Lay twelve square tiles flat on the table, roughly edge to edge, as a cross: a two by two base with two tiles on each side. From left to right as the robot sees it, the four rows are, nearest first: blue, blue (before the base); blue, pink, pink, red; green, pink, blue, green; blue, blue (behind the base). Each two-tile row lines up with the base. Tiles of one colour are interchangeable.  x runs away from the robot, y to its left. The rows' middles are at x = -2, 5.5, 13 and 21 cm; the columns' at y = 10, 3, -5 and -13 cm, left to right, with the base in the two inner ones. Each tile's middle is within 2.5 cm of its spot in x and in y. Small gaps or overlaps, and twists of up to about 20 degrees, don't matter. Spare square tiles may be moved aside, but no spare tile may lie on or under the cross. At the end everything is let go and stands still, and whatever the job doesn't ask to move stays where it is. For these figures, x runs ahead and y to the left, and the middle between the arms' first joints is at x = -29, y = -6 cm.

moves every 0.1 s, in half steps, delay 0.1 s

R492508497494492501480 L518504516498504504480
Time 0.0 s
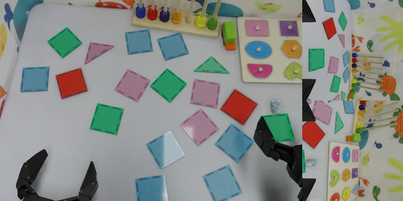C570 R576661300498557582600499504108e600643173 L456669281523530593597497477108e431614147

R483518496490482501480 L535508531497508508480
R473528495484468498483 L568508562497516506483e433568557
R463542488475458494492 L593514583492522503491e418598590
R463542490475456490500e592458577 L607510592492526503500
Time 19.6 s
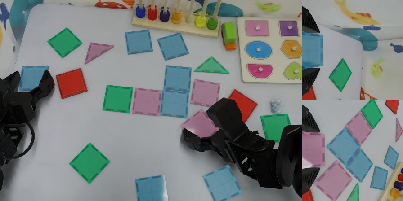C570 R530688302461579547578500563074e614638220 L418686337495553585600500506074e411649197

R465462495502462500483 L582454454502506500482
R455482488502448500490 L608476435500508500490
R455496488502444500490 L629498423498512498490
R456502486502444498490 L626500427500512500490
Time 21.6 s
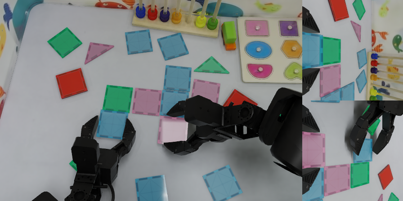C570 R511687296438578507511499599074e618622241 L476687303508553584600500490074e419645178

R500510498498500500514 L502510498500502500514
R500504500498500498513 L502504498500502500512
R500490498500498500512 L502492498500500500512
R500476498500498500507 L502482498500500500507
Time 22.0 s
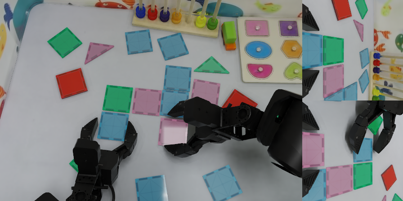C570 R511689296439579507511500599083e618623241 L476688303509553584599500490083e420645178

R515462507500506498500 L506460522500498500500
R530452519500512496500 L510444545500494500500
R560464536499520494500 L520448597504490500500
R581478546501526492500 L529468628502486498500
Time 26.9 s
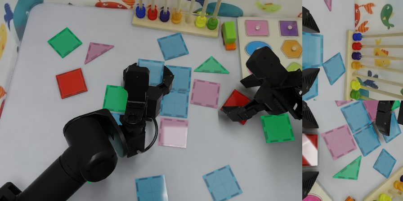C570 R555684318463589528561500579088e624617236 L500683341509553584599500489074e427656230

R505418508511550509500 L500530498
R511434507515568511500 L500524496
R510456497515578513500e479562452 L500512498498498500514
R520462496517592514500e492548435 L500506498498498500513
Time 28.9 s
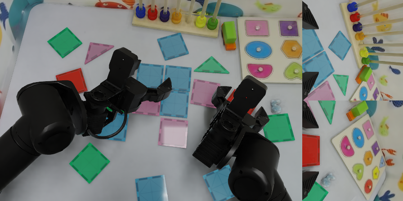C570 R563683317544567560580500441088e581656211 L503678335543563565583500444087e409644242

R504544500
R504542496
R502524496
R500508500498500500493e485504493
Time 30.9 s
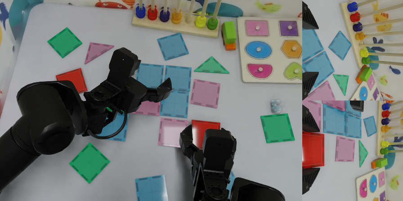C570 R536684297508567573599499489074e590653194 L503678335543563565583500444087e409644242

hold
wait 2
R500512502 L512494497498510502500
R500528502 L523488494496520502500
R500532498 L544488494494536505500
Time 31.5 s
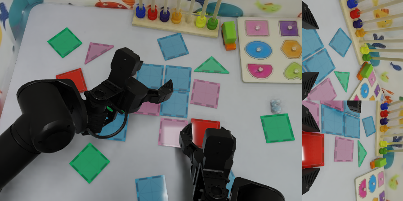C570 R536684297508567574599500489074e590654194 L506678334546564561580499440087e410643244

R500524496 L559498490495548509500
R500512498500500500514 L562500492497552510500
R500506498500500500513 L561504490495554511500
R500492496500498500513 L559508490495554513500
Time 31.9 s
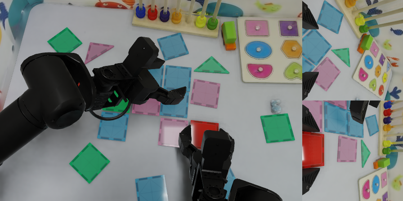C570 R536688297508567574599500489078e590653193 L518677330562569539554499416087e412636257

R500482496500498500507 L563508490499554512500
R524426502496498500500e481508508 L563514488499554512500
R547378507490496501500e461516534 L561518486499554512500
R591384525488494503500 L559520488501552512500
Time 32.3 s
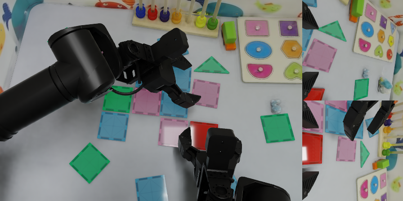C570 R538679295506570571600499492088e591653195 L532679326567574510516499401087e421626272

R624424534484490502500 L557522488501552512500
R650470534480488498500 L538520494501538510500
R662496532477486494500e663406546 L520518504503522508500
R660528533477490494500e638402519 L505512506502508504500
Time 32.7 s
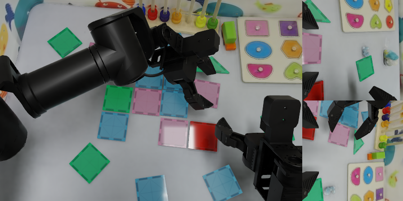C570 R558668299496580560600502503088e602648206 L542683323562578489484499401087e435620280

R647556524475488494500 L502504504
R612574515481494494500 L496502504
R573582509489498495500e517484486 L498502504
R524554498494498501500e513488487
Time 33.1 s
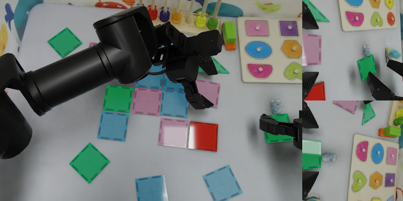C570 R583680304495587549599500510088e619635208 L543684323561579488482499402087e437620281

R511520493 L498500504
R500504498 L498500502
hold
hold
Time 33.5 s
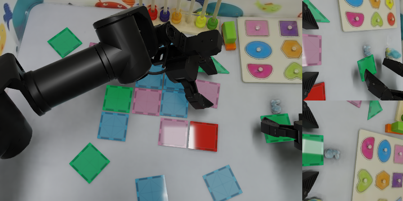C570 R585684303495588547599500511088e621634206 L543684323561579489482500402087e437620281

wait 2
R500524498 L500522500
R502546498 L500542502500502500500
R497540494e503496490 L498542498
R497524494e514486497 L498526496
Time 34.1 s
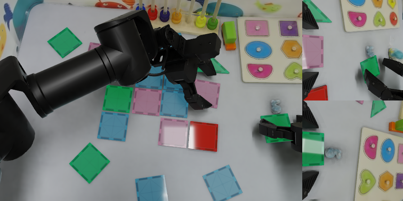C570 R585689304495588548599500511088e620635205 L543688324561579489481501402087e438621281

R502510496498500498493 L500510498498500500493
R500506496498500500493 L502506496498500500493
R500500500500502500479 L502504496500500500479
R500500500500502500482 L500502496500500500482
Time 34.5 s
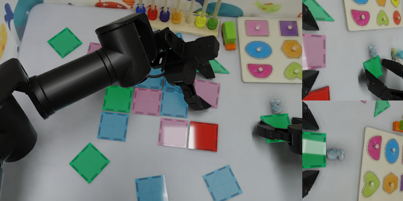C570 R585691303495588547599500511081e621634204 L543690324560579489481500402081e439622280

R500490500500500500486e511488505 L500490496498500500487
R500478498500500500492e517482506 L498482498498500500491
R486426505500488498483 L487458495500486500482
R467380509500476500483 L477440490500472500482
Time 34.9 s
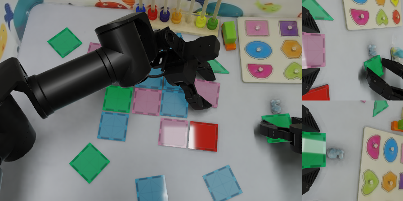C570 R584688302494589545599501512074e623631206 L542688323560579489483500401074e437622280

R446388527506456499483 L457450474502450498482
R427424529506442497490 L442472461502432498490
R414454527502438498490e497466593 L429488449498426498490
R412464529502436500490e489472588 L431486451498426496490e498630378
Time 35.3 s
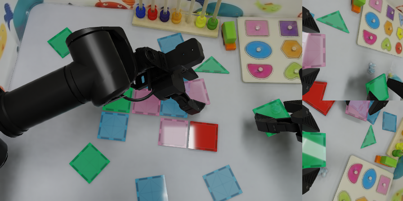C570 R571671305479589541590501544074e627624221 L531681320558580516525501403074e424629270

R416484524504436498490 L423492453500424496490e547646349
R410494525504436500490 L421496452497422494490
R403516518502430500490e513428553 L413504454497418494490e553592342
R401530516502422498490e506426560 L397510458498406498490e551576326
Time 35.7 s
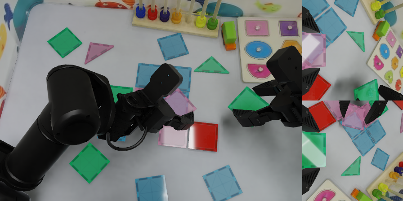C570 R555669310463588530566502575074e625618234 L519680313546578542566501425074e429651246

R404552509502418496490e488448563 L386516443496396498490e543560305
R408564507501420494490e468476567 L377522432494392499490e531540300
R440572502499446494490 L403526435492418499490e511516346
R464568504500470498490 L455524450494460497490
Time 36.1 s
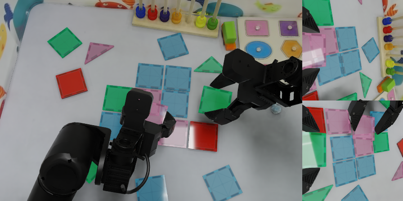C570 R536678313453588510520500598074e623610245 L500682305513578561597501478074e435660219

R486542501498488498490 L486510485500486500490
R494514499 L501504490
hold
hold
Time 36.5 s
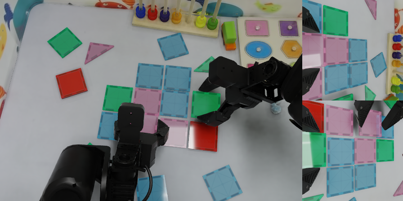C570 R533685313454588505511500599074e620612248 L496684302506579561599501489074e435660209

hold
hold
hold
R502514500 L500514496
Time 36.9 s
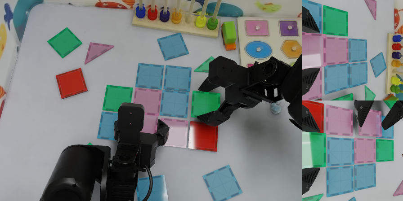C570 R533685313454588505510500599074e619612248 L496684302506579561599500489074e435660209

R502530500 L499528494
R502532498 L499530494
R500522498 L500522496
R498510500500502502514 L500510498498500500514
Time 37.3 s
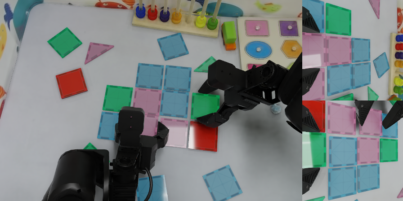C570 R534689313454588505510500599074e619613248 L496688301506579562599500490074e433660207

R498504498500502502513 L500506498498500500512
R500490498500500500513 L500492500500500500512e495500507
R500476500502500500507 L498480502500500500507e499500510
R484460481502496502500 L478468502504494500500
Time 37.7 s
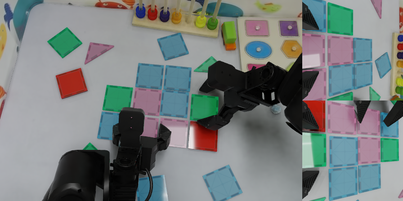C570 R534689313453588505511500599086e619613247 L496688300506579561599500490085e432659207

R472452461500494504500 L456464504508488499500
R448462425501490508500 L419470498512480499500
R434476398503486510500 L389474497516472500500
R424492377499484510500 L378478490516470502500
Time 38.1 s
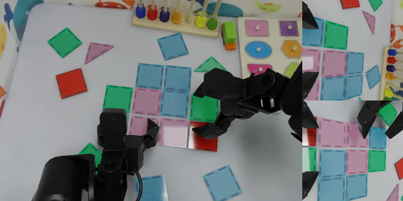C570 R526681303450587503506500600088e621612246 L484681301500575567600499501087e427657202

R424496379499484510500 L382478489514472503500
R424500381499484512500 L382480489514472503500e462452417
R424504377499482512500 L378478490517470504500e470448419
R425512375497482510500e478550482 L380480486515470505500
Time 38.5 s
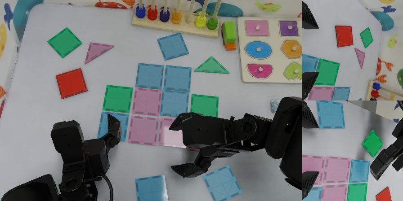C570 R511680279444583498495499600088e621617242 L460675300484566574598499522087e417648186

R423512375497484510500e470556483 L382480487515470507500
R440514403497488508500 L413486492511478505500
R462516435497492506500 L447494493504486504500
R483510474 L474496499502494502500
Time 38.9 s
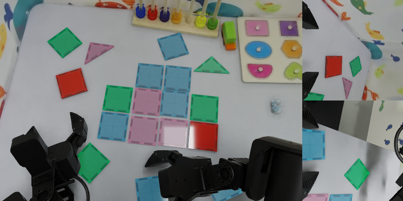C570 R499683259440579492486500599088e616625239 L440672298469558575592499539087e414640175

R495502486 L490500499e492494501
hold
hold
hold
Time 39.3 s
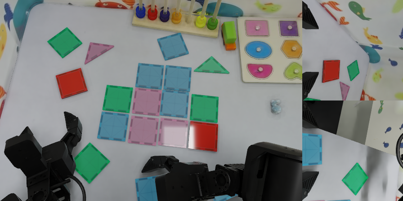C570 R497684257439579491485500599088e616627239 L438671298467557575591499541087e413639174

R500520498
R500542496
R504542496
R504526496
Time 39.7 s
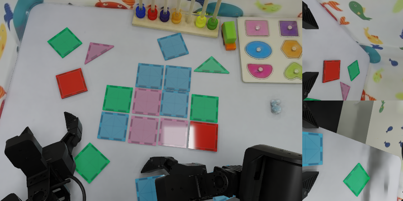C570 R497688257438578491485500599088e616627238 L438671298467557575591500541087e413639174

R502510500500500498493
R502506498500500498493
R500502500500500500478
R500500500500500500481
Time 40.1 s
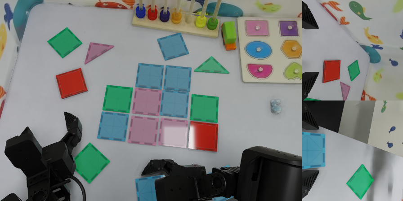C570 R497690256439579491485500599081e616628237 L438671298467557575591500541087e413639174

R500502500500500500487
R502502500500500500492
R502502500500500500491
R502502500500500500491
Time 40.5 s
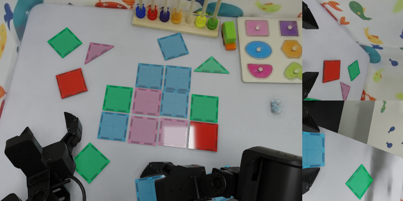C570 R497690256439579491485500599074e616628237 L438671298467557575591500541087e413639174

R500492500
R500480500
R510460521500506500490
R518442540502514502490
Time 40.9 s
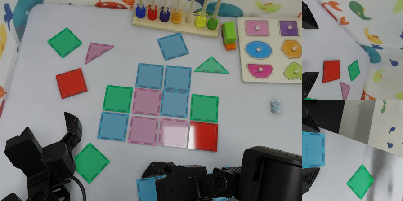C570 R498688256440579490486501599074e617627237 L438671298467557575591500541087e413639174

R540460576504528502490
R554484597502536502490
R548504580500530500490
R529508551500518500490
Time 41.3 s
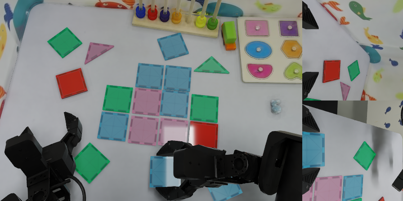C570 R507683271439579503505500600074e620625235 L438671298467557575591500541087e413639174

R508504519500508502490
R501500508
R498496498
R498496500
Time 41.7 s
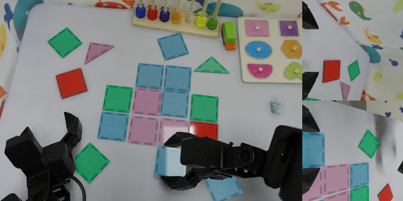C570 R509684275439579507511500599074e621625233 L438671298467557575591500541087e413639174

R496494500
R498496500
hold
hold
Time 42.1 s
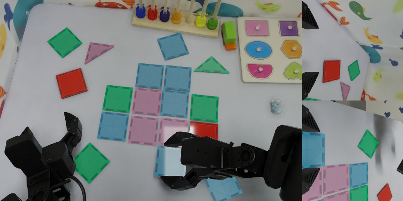C570 R509684275439579507511500599074e621625233 L438671298467557575591500541087e413639174

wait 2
R498514500
R498530500
R500532496
R499522494
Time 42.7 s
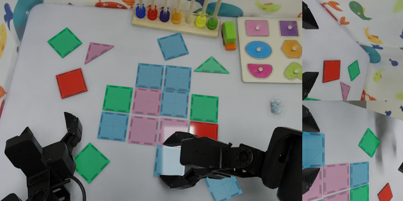C570 R509687276439579508511499599074e621625232 L438671298467557575591500541087e413639174

R500510498498500500514
R500506498498500500513
R500492498500500498512
R500482498500500498506
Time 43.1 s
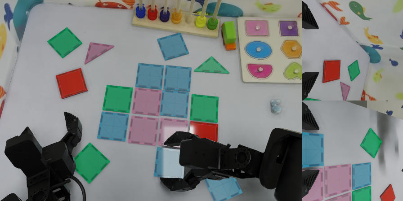C570 R509688275439579507511500599083e621626232 L438671298467557575591500541087e413639174

R499464526500508504500
R501458550501516506500
R505468594503532510500
R508480622505542512500
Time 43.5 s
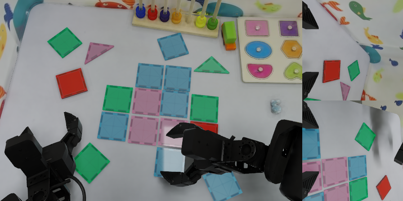C570 R509682282437577512520500598087e620626233 L438671298467557575591500541087e413639174

R511490632505546514500
R509492628503546514500
R509498628503548514500
R509500628505548514500e434556500
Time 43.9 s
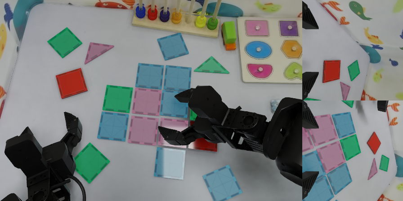C570 R511679309439570536550499586087e613634233 L438671298467557575591500541087e413639174

R506504624507546511500e426554501
R508506624507546511500
R506508624509546511500
R508510624509546509500
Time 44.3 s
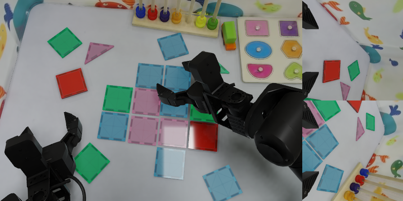C570 R513679336450562560576499565087e598643235 L438671298467557575591500541087e413639174

R506514620509544509500
R506512624511546509500
R503516588509534505500
R497516553504518504500
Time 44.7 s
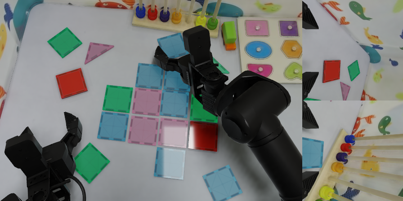C570 R515681360469554578593500537087e582647239 L438671298467557575591500541087e413639174

R500512524500508500500e491492515
R499506506e503494512
hold
hold
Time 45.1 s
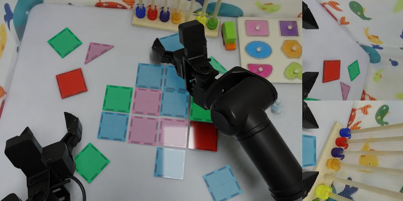C570 R515682365473553580595500531087e578647242 L438671298467557575591500541087e413639174

hold
R502524500
R504546500
R504546496
R501530494
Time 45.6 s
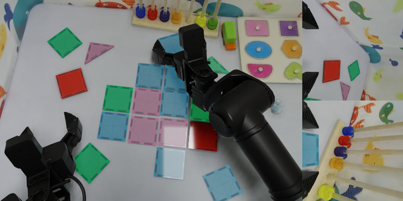C570 R516687365474553581595500531087e578647241 L438671298467557575591500541087e413639174

R498510498500500500494e517492508
R498506498500498500494e519490510
R502502502502498498479
R500500500500500500481
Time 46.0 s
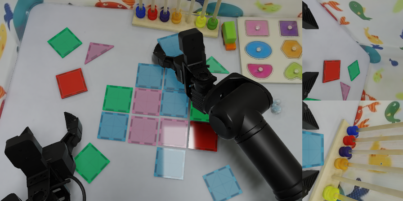C570 R516689365473553581595500531082e580646242 L438671298467557575591500541087e413639174

R498490498500500500486
R498480498500500500492e515490511
R492458479500492500483e537488504
R486440461502482500483
